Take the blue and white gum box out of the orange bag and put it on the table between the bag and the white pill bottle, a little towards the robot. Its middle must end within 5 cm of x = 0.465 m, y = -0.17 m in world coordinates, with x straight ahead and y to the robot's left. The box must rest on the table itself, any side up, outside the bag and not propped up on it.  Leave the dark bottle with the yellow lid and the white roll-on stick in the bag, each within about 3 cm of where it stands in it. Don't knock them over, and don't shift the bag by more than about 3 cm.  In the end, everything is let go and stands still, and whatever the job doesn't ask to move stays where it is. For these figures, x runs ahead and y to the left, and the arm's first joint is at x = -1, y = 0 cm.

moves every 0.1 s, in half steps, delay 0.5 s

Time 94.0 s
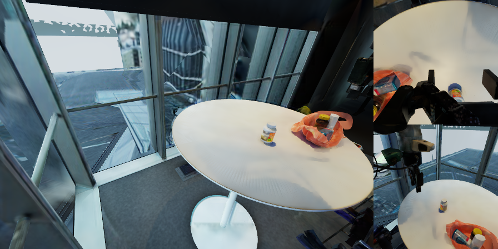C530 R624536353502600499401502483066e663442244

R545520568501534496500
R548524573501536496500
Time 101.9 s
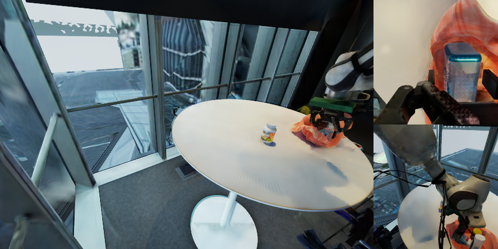C530 R663596398506599490448512585059e652460310

R500502500497500499462
R501502502499500498462
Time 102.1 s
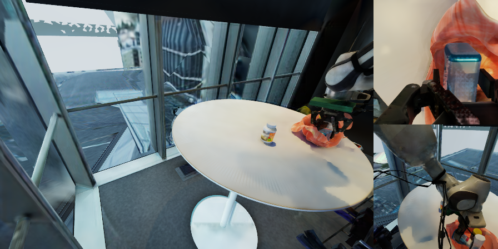C530 R663596398505599490448512585042e652460310

R501502502
hold
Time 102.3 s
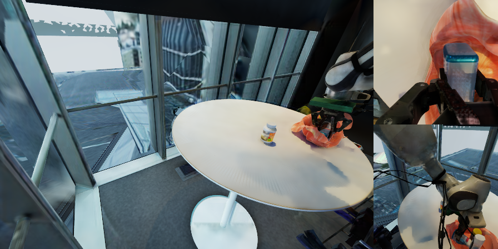C530 R663596398505599490448512585038e652460310

hold
hold
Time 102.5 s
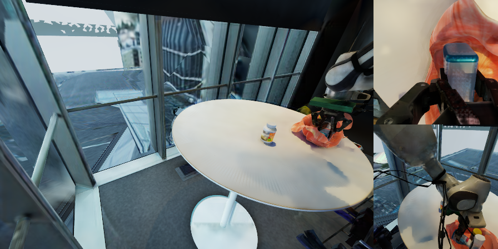C530 R663596398505599489448512585037e652460310

R501490504
R499478504
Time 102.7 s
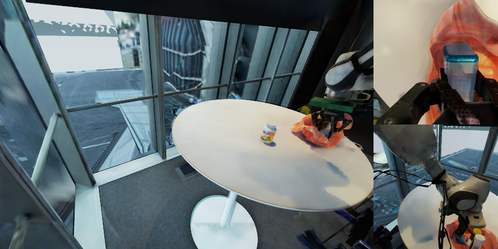C530 R663596398505599489448512585037e652460310

R498456507
R497434509
R495410512
R495392510
R496392508
R497400505
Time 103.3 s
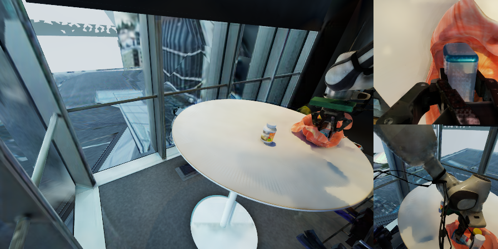C530 R662595398506599488448513585037e652460310

R502432499
R503460497
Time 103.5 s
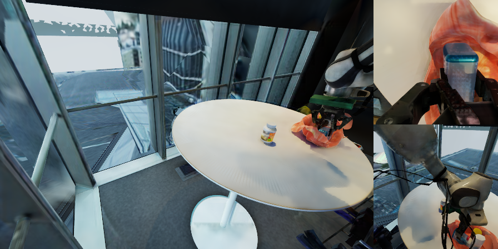C530 R662591399506599488448513584037e652459309

R505480496
R505490496
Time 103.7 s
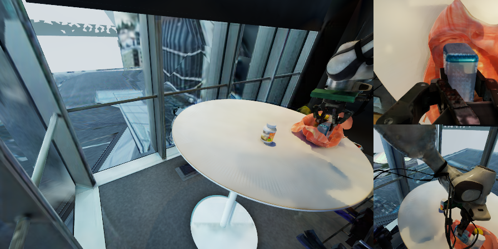C530 R661584400505599488448513584037e652457306

R505492496
R503492497
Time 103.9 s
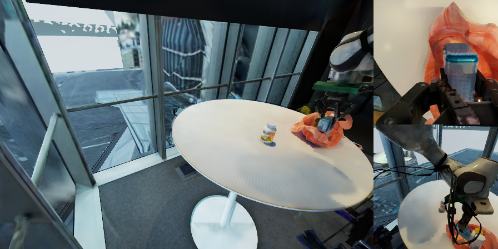C530 R661577401505599489448512584037e652455304

R501492497
R501492496
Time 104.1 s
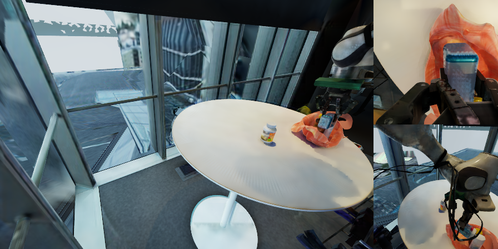C530 R661577401505599489448512584037e652454303

R501494496
R501498496
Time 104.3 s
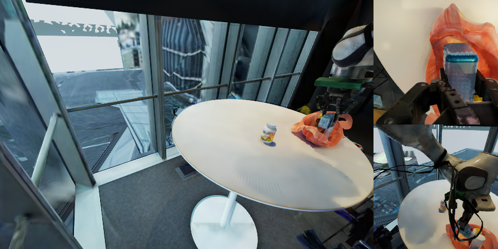C530 R661576401506599489448513585037e652454303

R499500496
hold
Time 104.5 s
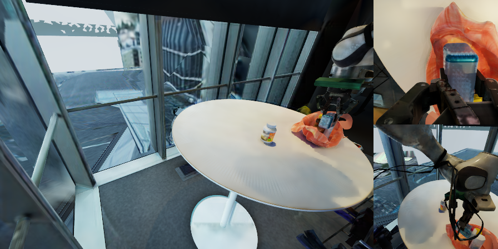C530 R661576401506599489448513585037e652454303

hold
hold
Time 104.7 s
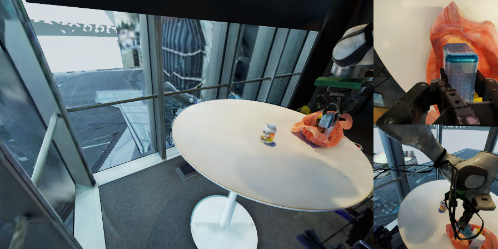C530 R661575401506599489449513585037e652454302

hold
hold
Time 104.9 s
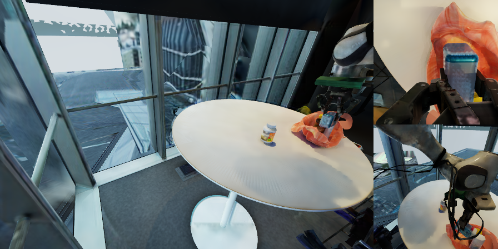C530 R661575400506599489449513585037e652454302

R482492491
R464484480505500503490
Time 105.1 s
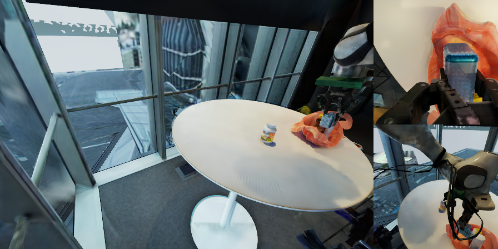C530 R661575400506599489449513585037e652453302

R442480464507500502490
R426480452509500503490
R433482454509500503490
R432488450509500503490
R433492448509500503490
